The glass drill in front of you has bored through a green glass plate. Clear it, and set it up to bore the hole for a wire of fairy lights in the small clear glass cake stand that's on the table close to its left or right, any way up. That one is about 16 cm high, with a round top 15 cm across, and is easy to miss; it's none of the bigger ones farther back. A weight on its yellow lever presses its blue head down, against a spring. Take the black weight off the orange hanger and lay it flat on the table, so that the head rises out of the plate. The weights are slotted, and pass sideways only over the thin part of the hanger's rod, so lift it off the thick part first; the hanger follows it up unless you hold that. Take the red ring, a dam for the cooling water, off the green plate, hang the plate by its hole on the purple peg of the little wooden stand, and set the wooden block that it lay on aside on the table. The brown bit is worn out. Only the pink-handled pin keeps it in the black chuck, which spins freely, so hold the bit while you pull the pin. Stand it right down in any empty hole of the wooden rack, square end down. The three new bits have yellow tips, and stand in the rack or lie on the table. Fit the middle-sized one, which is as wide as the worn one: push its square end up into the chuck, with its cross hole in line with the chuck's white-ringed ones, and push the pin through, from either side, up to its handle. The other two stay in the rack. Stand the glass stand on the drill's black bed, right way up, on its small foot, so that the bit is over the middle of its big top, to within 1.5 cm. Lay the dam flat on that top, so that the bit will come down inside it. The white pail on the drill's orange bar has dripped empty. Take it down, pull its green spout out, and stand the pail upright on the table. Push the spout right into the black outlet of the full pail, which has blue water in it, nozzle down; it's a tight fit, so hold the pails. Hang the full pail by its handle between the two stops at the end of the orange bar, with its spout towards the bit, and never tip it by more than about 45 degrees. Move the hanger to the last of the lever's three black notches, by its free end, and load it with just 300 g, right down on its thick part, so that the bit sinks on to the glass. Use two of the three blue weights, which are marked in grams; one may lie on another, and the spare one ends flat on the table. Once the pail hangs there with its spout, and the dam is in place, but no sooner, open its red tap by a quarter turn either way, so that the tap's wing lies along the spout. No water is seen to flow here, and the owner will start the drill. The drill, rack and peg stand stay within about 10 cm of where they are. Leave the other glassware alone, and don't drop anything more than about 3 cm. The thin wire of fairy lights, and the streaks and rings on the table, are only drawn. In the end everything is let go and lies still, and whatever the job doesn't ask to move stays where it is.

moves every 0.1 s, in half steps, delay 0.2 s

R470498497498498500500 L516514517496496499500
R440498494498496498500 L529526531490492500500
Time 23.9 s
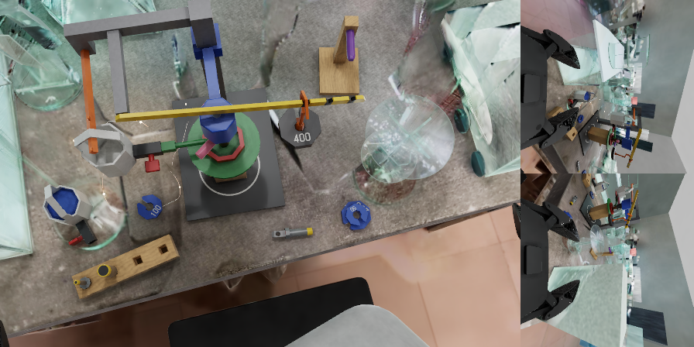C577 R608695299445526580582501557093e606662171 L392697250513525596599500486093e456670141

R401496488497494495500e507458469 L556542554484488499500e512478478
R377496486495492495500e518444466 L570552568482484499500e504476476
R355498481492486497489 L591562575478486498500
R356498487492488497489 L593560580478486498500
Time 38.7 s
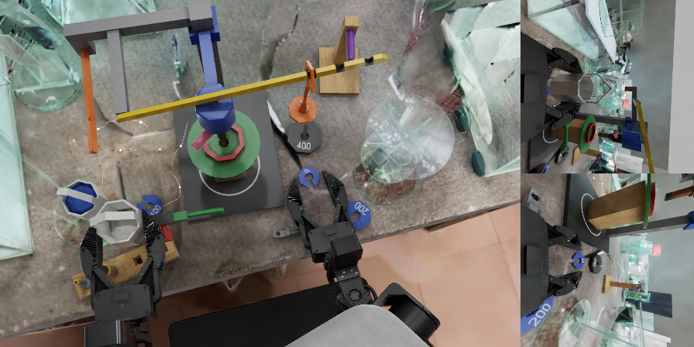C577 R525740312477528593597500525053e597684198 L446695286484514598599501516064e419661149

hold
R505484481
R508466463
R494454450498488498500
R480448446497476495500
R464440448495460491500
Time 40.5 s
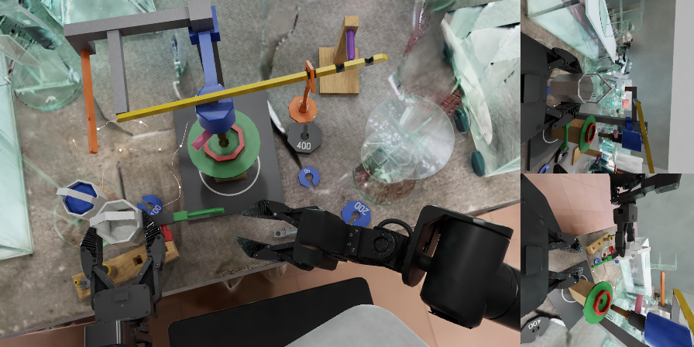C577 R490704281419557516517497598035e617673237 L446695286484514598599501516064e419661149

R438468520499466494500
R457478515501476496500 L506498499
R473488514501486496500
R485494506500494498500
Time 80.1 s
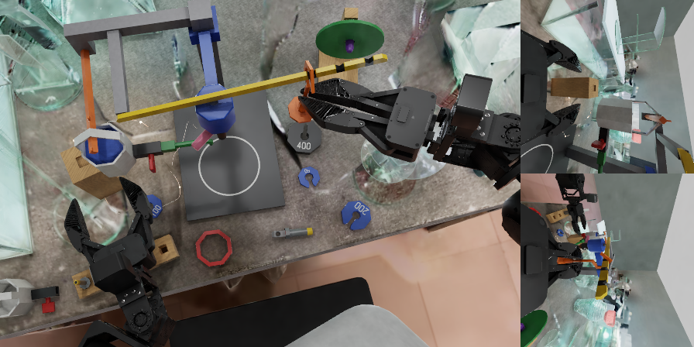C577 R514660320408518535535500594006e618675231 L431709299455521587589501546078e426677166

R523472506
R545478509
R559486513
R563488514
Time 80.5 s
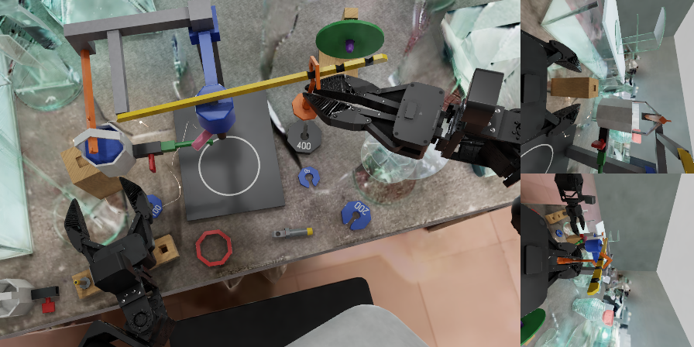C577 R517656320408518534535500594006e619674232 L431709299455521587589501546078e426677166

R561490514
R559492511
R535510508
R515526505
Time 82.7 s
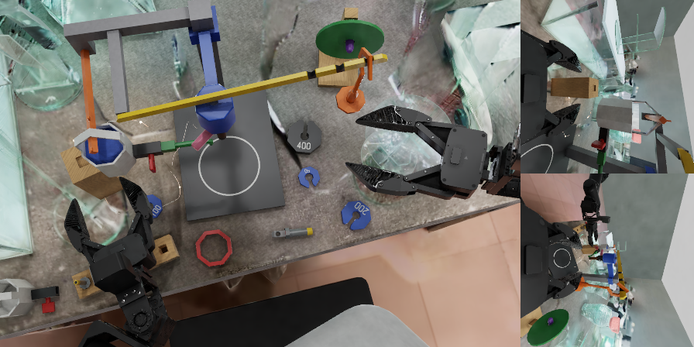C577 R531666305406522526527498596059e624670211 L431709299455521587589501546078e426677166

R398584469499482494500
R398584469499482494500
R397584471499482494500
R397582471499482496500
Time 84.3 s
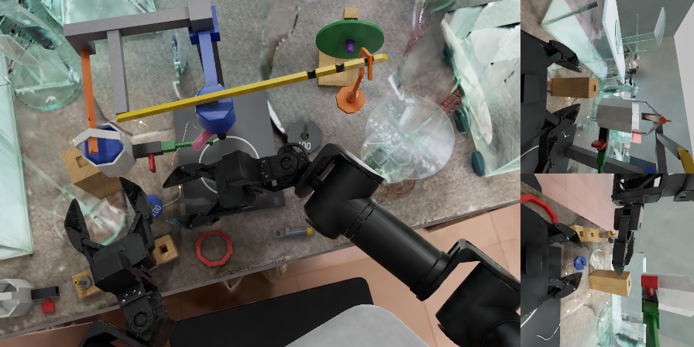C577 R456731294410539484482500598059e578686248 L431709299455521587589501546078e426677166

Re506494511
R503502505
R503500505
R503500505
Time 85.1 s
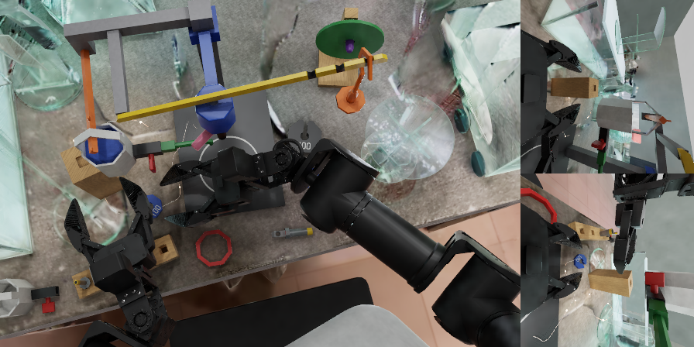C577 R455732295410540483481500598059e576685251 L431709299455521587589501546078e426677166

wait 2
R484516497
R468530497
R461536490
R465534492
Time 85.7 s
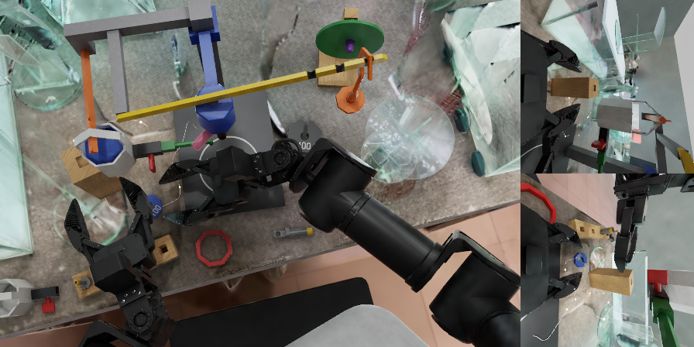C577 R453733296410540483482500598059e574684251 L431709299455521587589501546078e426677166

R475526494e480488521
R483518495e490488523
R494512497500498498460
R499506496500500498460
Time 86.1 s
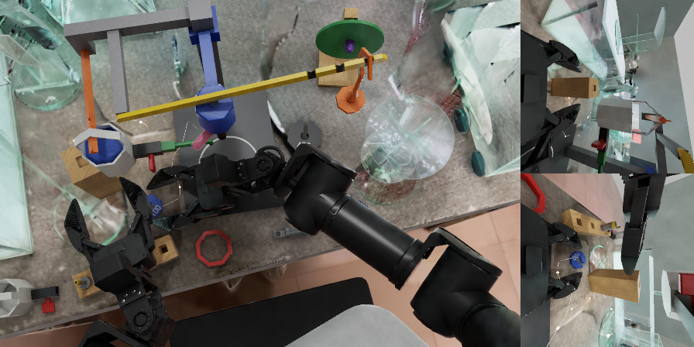C577 R447739295409539484482500598059e568683253 L431709299455521587589501546078e426677166

R497498495500500500460
R497498495500498500460
R499500496500498500460
R499498496500500502460
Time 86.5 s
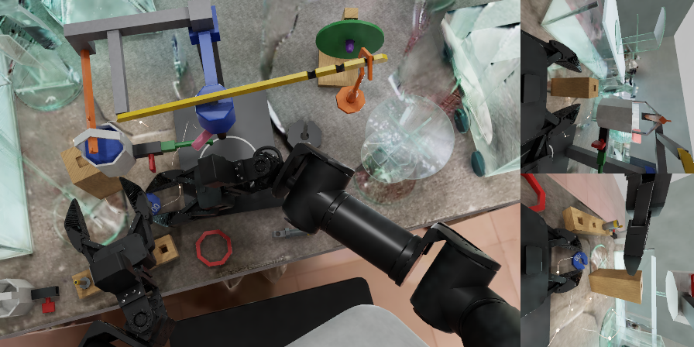C577 R446740295410540484482500598046e568683255 L431709299455521587589501546078e426677166

R498472498
R502450498
R531436507502514502490
R561444510502526500490
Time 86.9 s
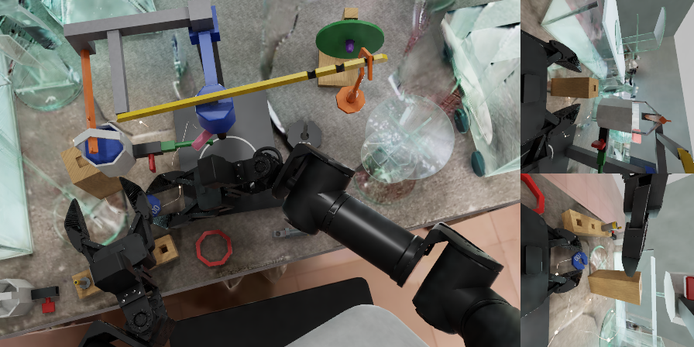C577 R447738294410540483482501598046e571683254 L431709299455521587589501546078e426677166

R594448507500534500490e620506444
R608440509500542502490e623500429
R616442509502544502490
R615442504502542502490
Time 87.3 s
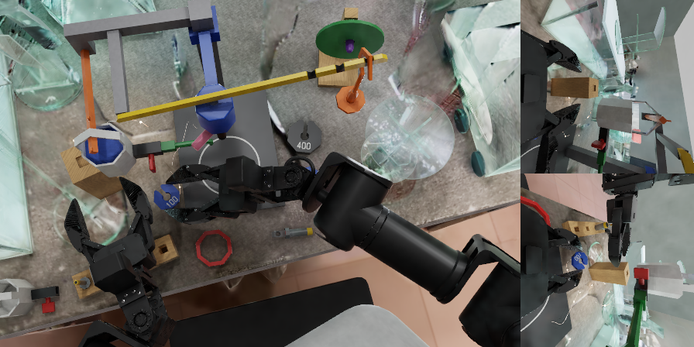C577 R460726298409541503503500600046e588684246 L431709299455521587589501546078e426677166

R616444507500544500490
R616444511500544500490
R616444509500544502490
R618446511500544500490e545470394
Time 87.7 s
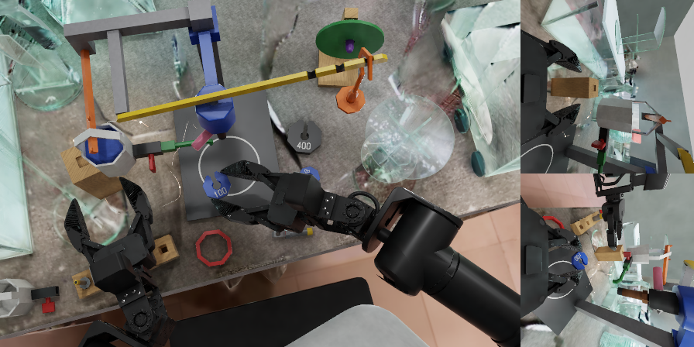C577 R484714301414540533535499593046e608681228 L431709299455521587589501546078e426677166

R618446509500544500490e531468394 L513490496500506488500
R618440511500544502490 L526482490498512473500
R608430511498534500490 L540464480500520460500
R597418516500524500490 L550454476500524447500
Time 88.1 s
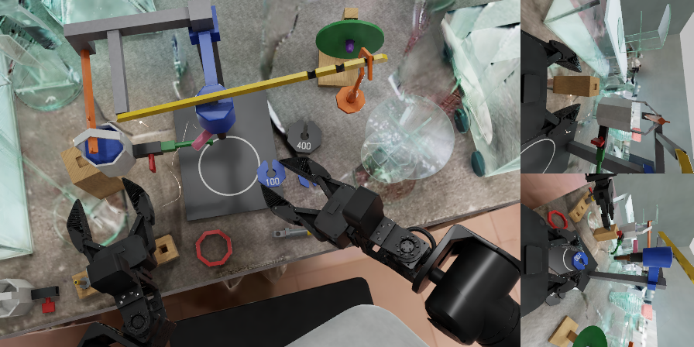C577 R508703303429539559563499577046e617675209 L433708299459524588590495543078e424675164

R577396525504510501490 L553450472501526443500
R565388527502498498490 L555446472501526443500e460434457
R549372534506486499490 L555450472499526445460e463432466
R542364539508480499490 L552448476501526445460
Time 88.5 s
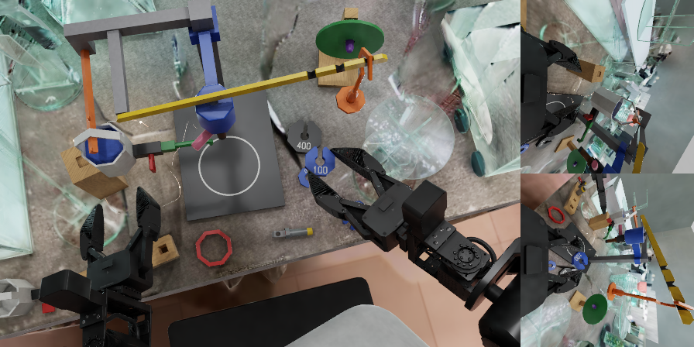C577 R525687305436542565572502570046e620671202 L445701294488535593587459527078e416665157

R536380538508484499490e528490614 L550450492501528443460
R532394540510488502490e539468597 L548452504499528443473
R526434528506492499490 L545448521501526445486
R517456519504496499490 L543450533501526445493e470502548
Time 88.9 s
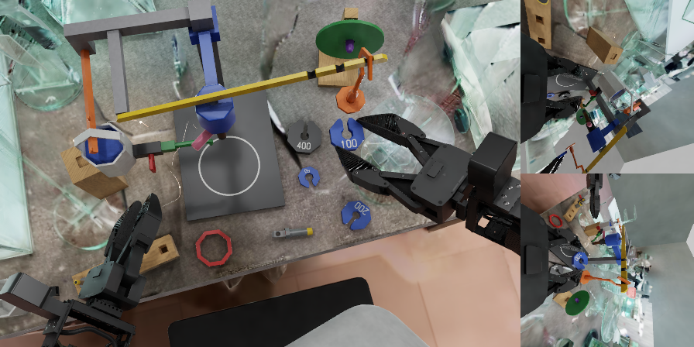C577 R531664309427541556561501579046e623672219 L458691290524533591564424511037e408653155

R507478507 L542448541501526445500
R505490507e520478501 L540448543502526448500
R501498504e521478495 L537460534501522456500
R504504503 L530470529500518462500
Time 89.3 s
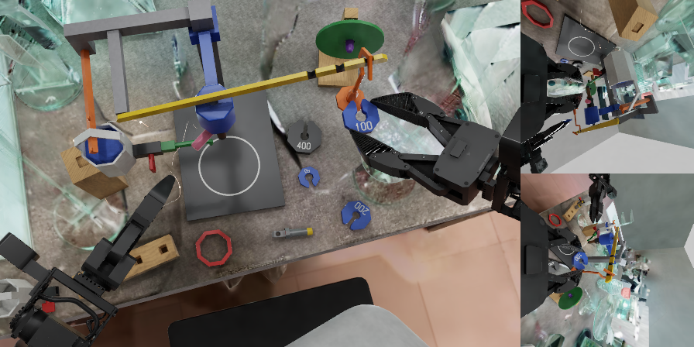C577 R534657312426540554558499581046e626668227 L468681295550520585532405503027e402652162

L521478520500512472500
L512486516501508482500
L507492507499504492500
L501498506
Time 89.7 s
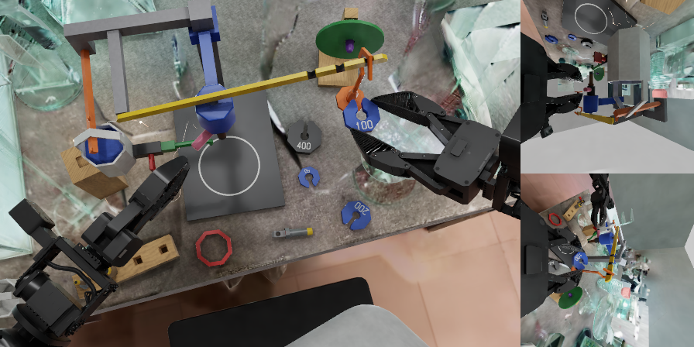C577 R534657312426540554559499581046e629665226 L475674300564503577504400500027e400657173

hold
hold
hold
hold
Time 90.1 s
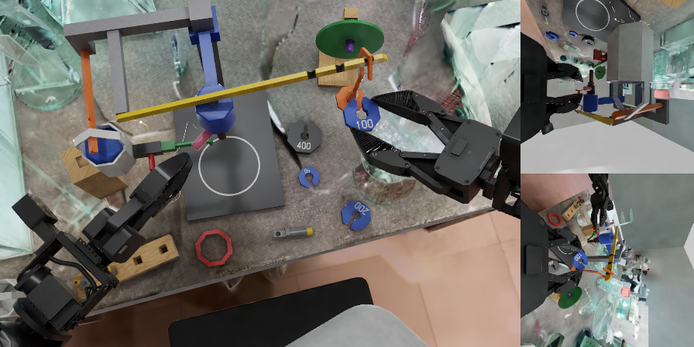C577 R534657312426540554559499581046e629665226 L476674301565501576501400501027e400658175

R500502514 L513498518502502498500
R501504531500502500490 L527498537502504498500
R496504536 L530496537502506500500
R493502533 L525494532
R493500531 L513498518502502500484
R495500532 L505500505500502500484
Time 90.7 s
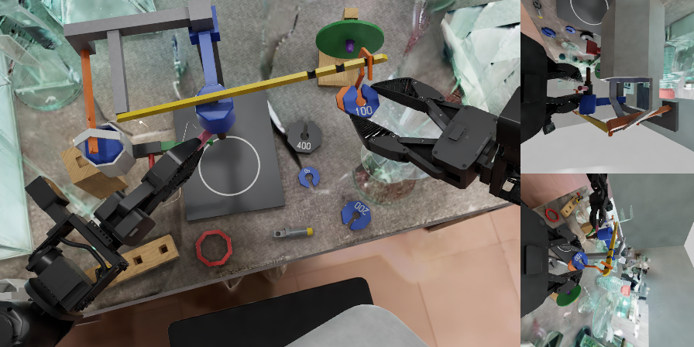C577 R534657317426540555560499580046e629664229 L479673307567500574500400500027e403663181

R497516520 L502500500500500500488
R497532506 L500500500500500500495
R497544495
R495546493
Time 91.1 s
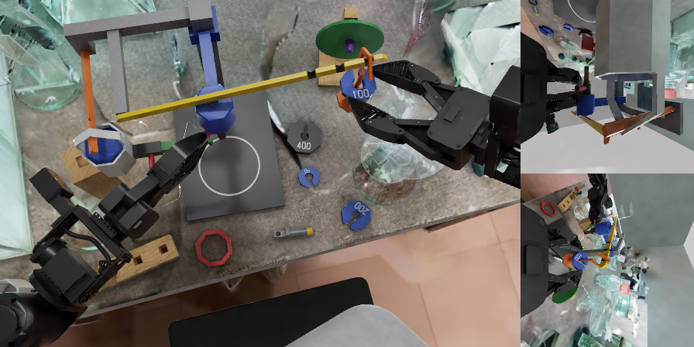C577 R533659323427539556560498580046e629663233 L481673309568500574500400500013e404665184

R495540493 L499498496
R495536493 L495498493
R499520496 L497498495
R499510496e505494493 L498500498
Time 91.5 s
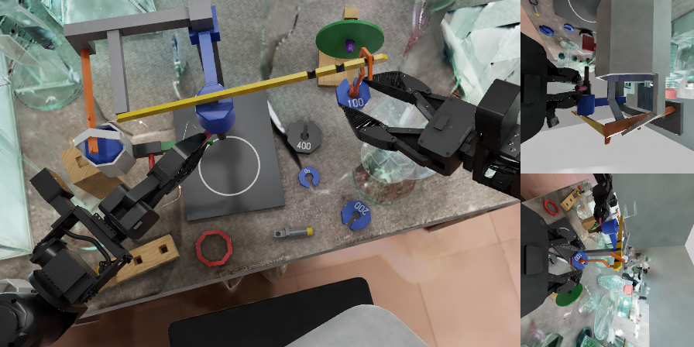C577 R533666323427539555560498580046e629664228 L481673309568500574500400500013e404665183

L509498493500498500500
L520498487500494500500
L529498484500492500500
L537498482500494498500
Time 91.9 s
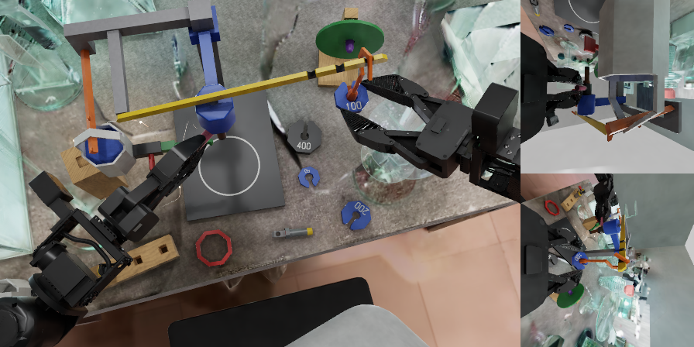C577 R533668323426539555559499580046e630664226 L481673308567500574500400500013e404664183

L536498488500494498500
L535498494500494498500
L535498499500494498500
L536498504500494498500
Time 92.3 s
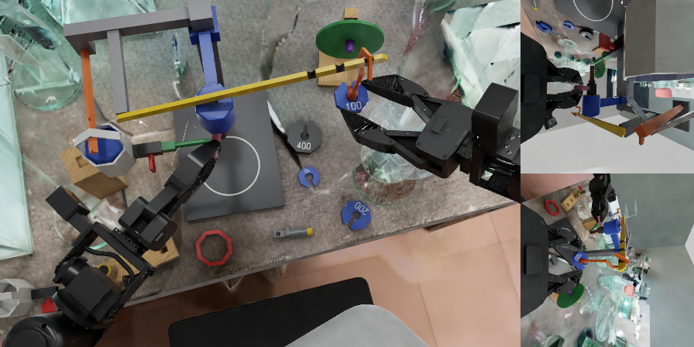C577 R533668323426539555559499580046e630664226 L487673306562500579501400499013e409669178

L532498505500494500500
L527498508500494500500
L517496505
L508496499
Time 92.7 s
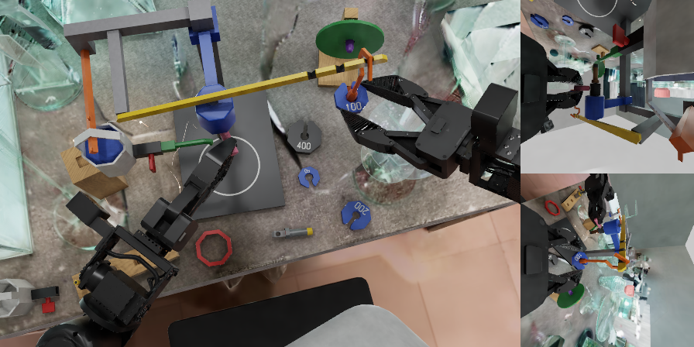C577 R533668323426540555559499580046e630664226 L492673308557500582501400499013e414674178

hold
hold
hold
R500500500500500500515
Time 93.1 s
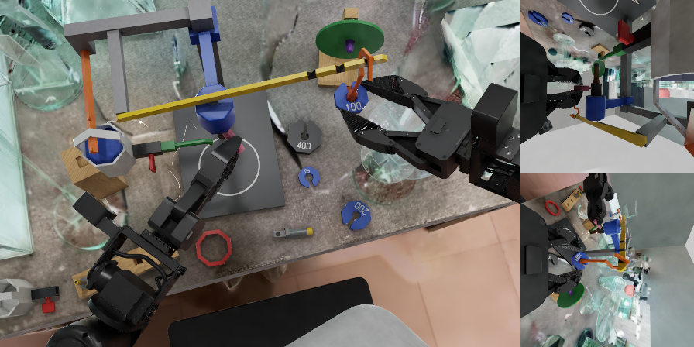C577 R533668323426540555559499580046e630664226 L494673308557500582501400500013e416675178

R500500500500500500515
R500500500500500500513
R500498502502500500506
hold
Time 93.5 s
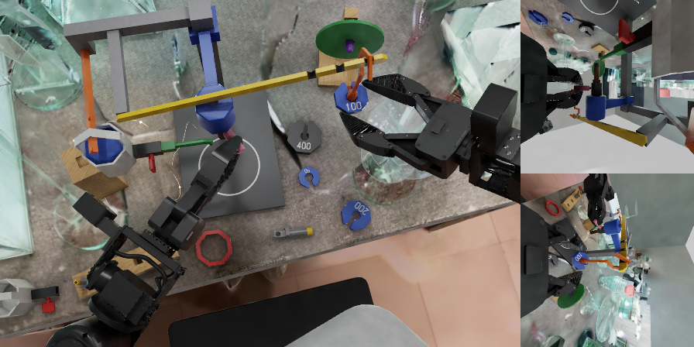C577 R533668322426540555559499580056e630664226 L494673308557500582501400499013e416675178

hold
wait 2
R521488485
R539478470
R536488453512498498500
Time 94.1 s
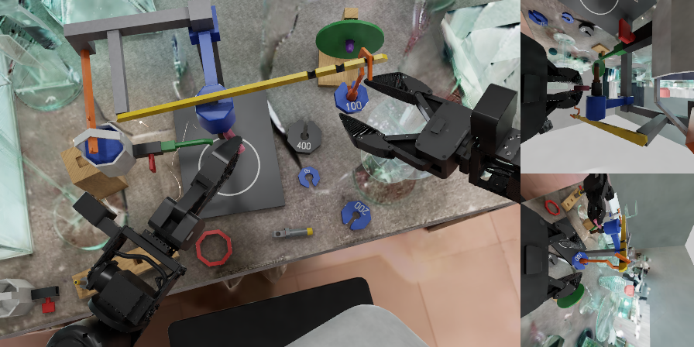C577 R533668322426539555559499581059e630663224 L494673308557500582501400499013e416675178

R522500441523496496500
R488536413540488490500
R460556398561482487500
R428588403565476486467e486464400
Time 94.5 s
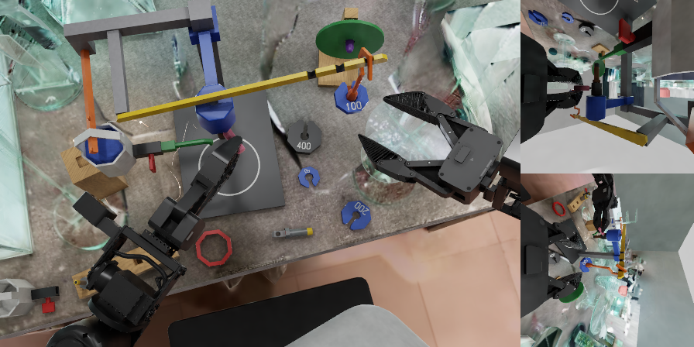C577 R538664313425532558557485581059e630662207 L494673308557500582501400499013e416675178

R411604421571472485467e488500476
R400604456575474478474
R400594490577478472490
R427548513576488468500
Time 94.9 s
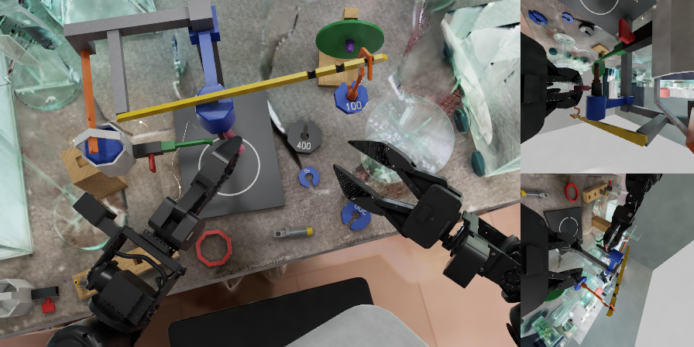C577 R527675302420511559543441569033e627659193 L494673308557500582501400499013e416675178

R454516519573498461500
R463498514573502459500
R467496515575504459500
R466494513575502461500
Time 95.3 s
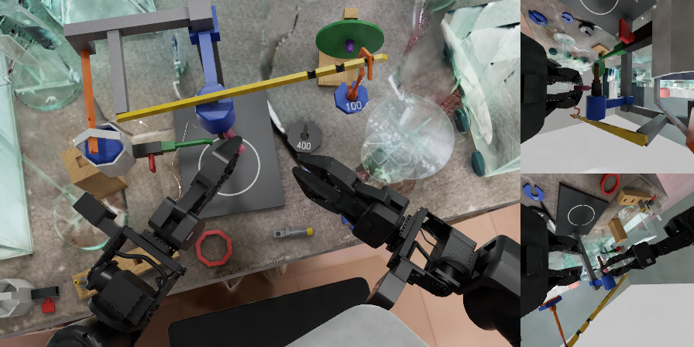C577 R514686303418502557516405526027e622669202 L494673308557500582501400499013e416675178

R466496513573502461500
R468498513575504459500e465528504
R466496513575504459500e463528506
R466498513573504461500
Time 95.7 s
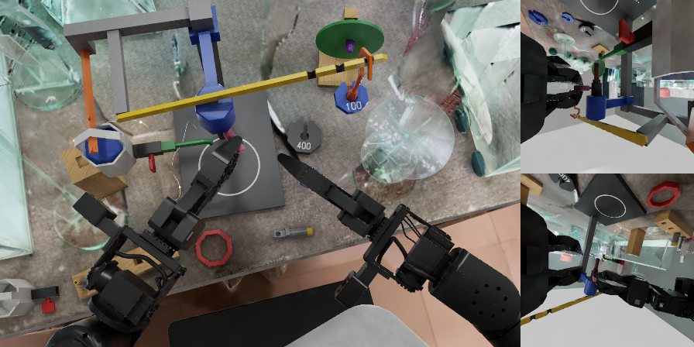C577 R508686306418496558489403477027e618673204 L494673308557500582501400499013e416675178

R466496511573502461500
R464500508573502459500
R466500511573502459500
R468500509562502465500
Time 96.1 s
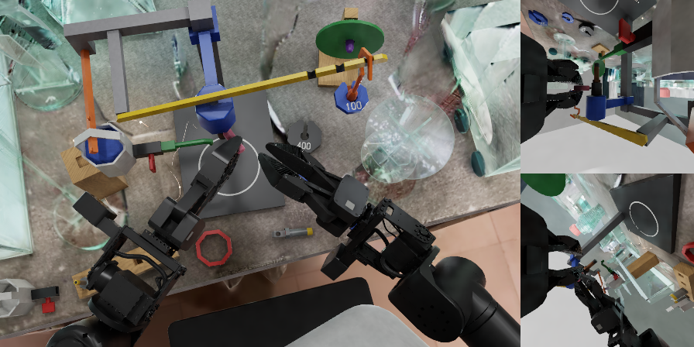C577 R501686308417489555459445428027e611679207 L494673308557500582501400499013e416675178

R472500510553502470500
R481500507538502480500
R489500506524500488500
R493500503511500494500
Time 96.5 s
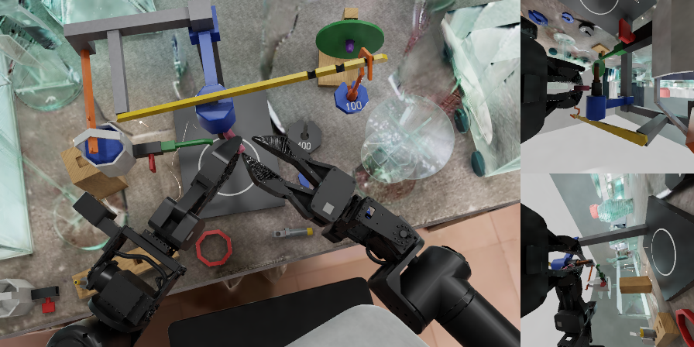C577 R495686310415486551449492414027e608682212 L494673308557500582501400499013e416675178

R498498502
hold
hold
hold
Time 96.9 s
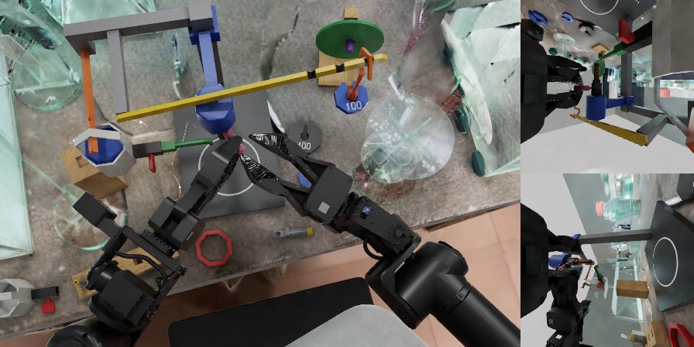C577 R494686310415486550449501414027e606683214 L494673308557500582501400499013e416675178

hold
R485494508
R469492515
R462484520
R462488520502502502500
R469488517
R474492512e497502534
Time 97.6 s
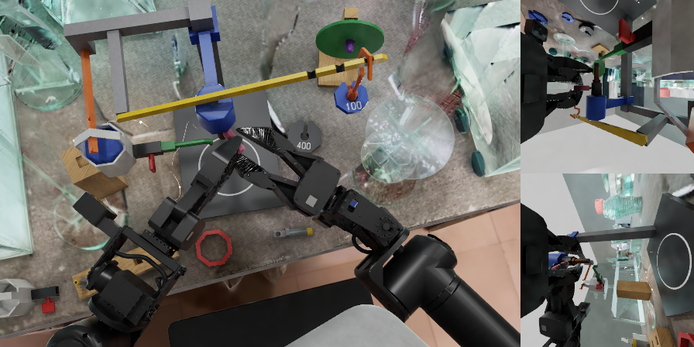C577 R489685313415486551449501414027e603684217 L494673308557500582501400499013e416675178

R487496508500500502473e508498528 L500500500500500500488
R496500501500498500473 L500500500500500500488
R500502500500500500482 L500500500500500500489
R500500500500500500487 L500500500500500500489
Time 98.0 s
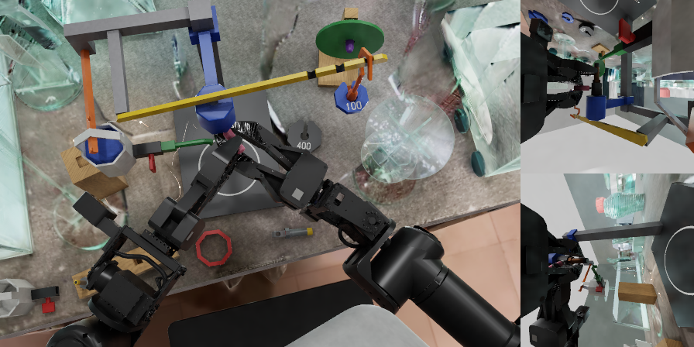C577 R485683315415485551448500414016e601685221 L494673308557500582501400499013e416675178

R500500500500500500486 L500500500500500500489
R500502500500500500486
L510500489
L518500479
L520498475
L518498477
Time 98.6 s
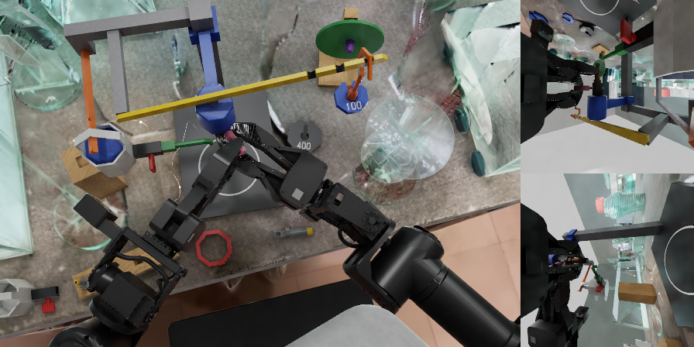C577 R485683315415485551448501414014e602685222 L495673307557500582501400499012e416675177

Re509496509 L510498485
Re510496512 L505498495
R500494500
R500496500
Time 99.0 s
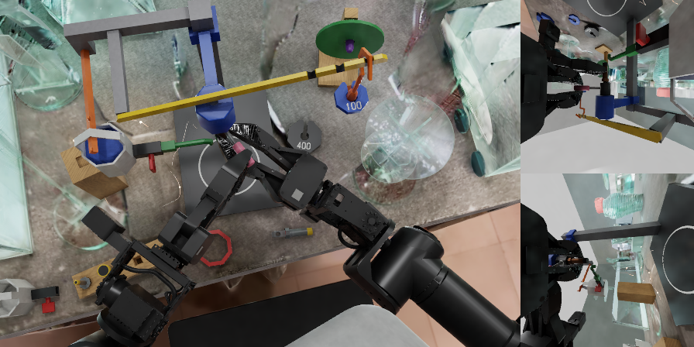C577 R485684315415486551448500414014e602685222 L497673303557500582501400499012e417675175

R500496500
R500496500
hold
hold
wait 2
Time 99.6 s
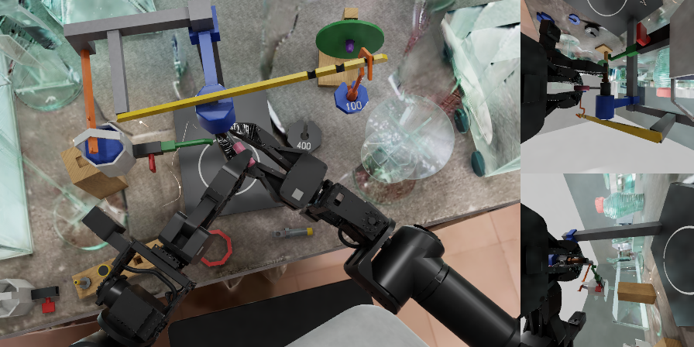C577 R485684315415485551448500414014e602685223 L497673303557500582501400499012e417675175

R500514500
R500530500
R500544500
R502548498
R525530484e525488498
R547520469e551476488
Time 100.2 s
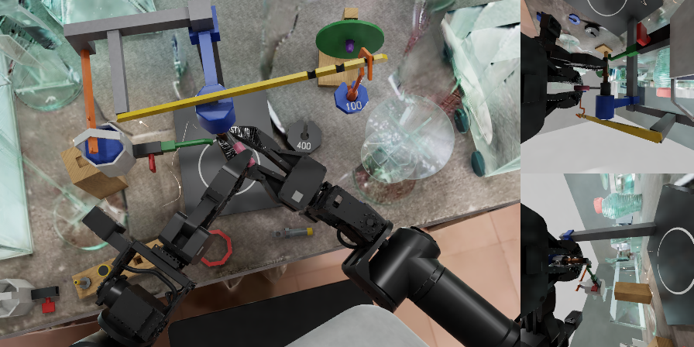C577 R485689315415484551448501414014e602685222 L497673303557500582501400499012e417675175

R539524462479492505490
R519524458459488514490
R492520462444484521490
R473524465431480527490
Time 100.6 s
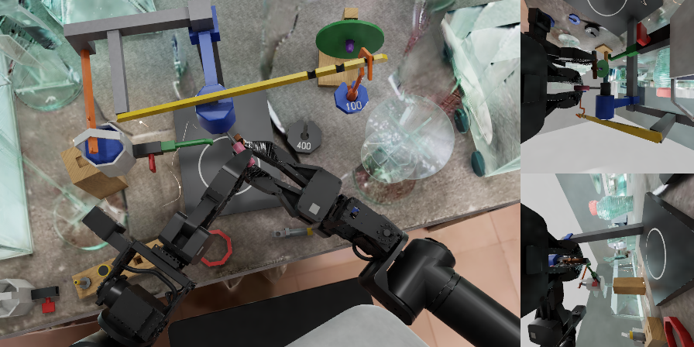C577 R491693309414486550451490413014e608682221 L497673303557500582501400499012e417675175

R465520466428478529490
R463520466428478529490
R463516468427482527490
R464518472427484523490
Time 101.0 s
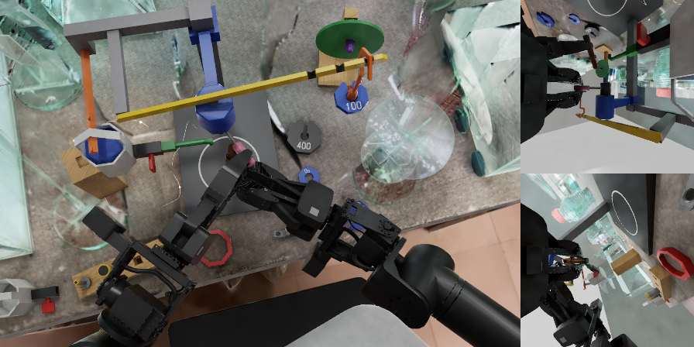C577 R486698302410493542470440426014e610681220 L497673303557500582501400499012e417675175

R466516472426484520490
R466520474424484520490
R466520474424486518490
R466524474424488516490
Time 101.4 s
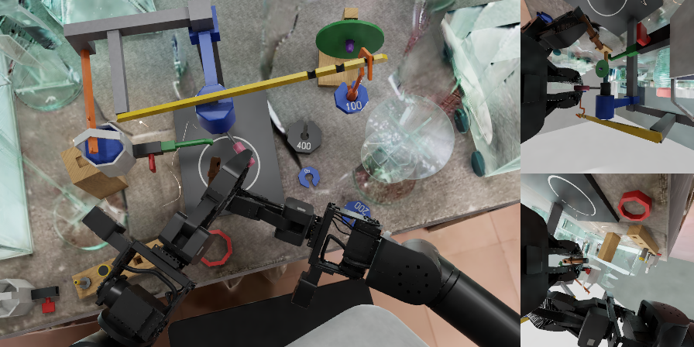C577 R479702295405498533491405469014e607683223 L497673303557500582501400499012e417675175

R466522472423488514490
R464524470421488512490
R463522468421490510490
R461524463420490507490
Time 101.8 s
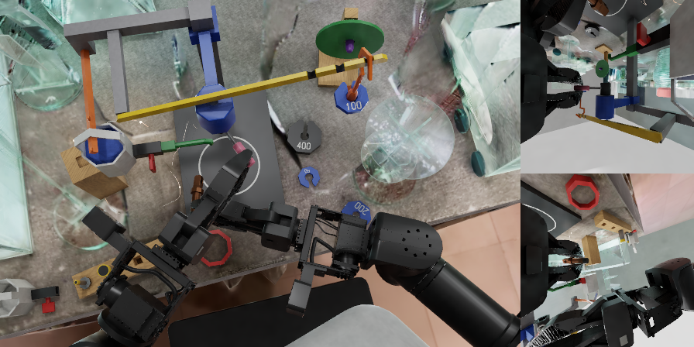C577 R472707289403504523502404527014e601685225 L497673303557500582501400499012e417675175

R461522463420492507490
R461522463420494505490
R462520461421494501490
R462520459421494499490
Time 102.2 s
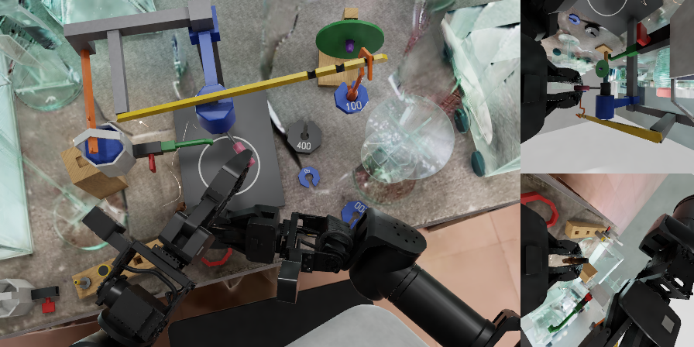C577 R464712282401510513504436576014e593688223 L497673303557500582501400499012e417675175

R467508466433496501490
R472506471445496503490
R481504483461498502490e498500514
R487504492476500500490e510498524
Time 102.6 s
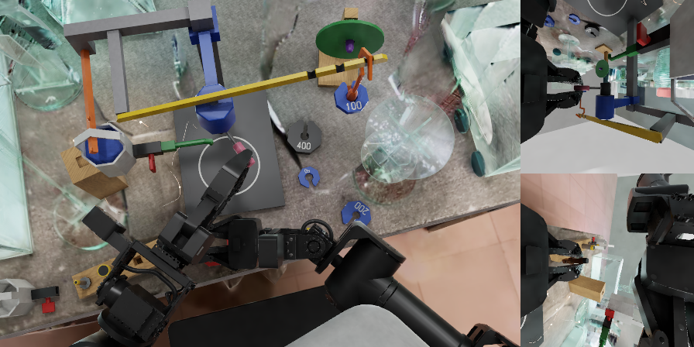C577 R457716275401515502500484599014e586690219 L497673303557500582501400499012e417675175

R495500493490498498490
R496496497
hold
hold
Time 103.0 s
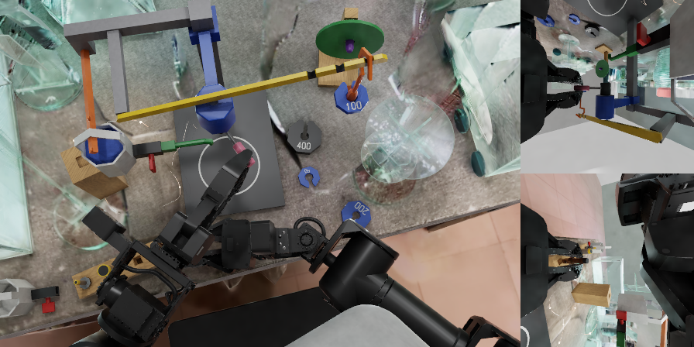C577 R455717273401515499499500600014e586690221 L497673303557500582501400499012e417675175

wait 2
R500506502
R501512504
R499510504
Re504498513
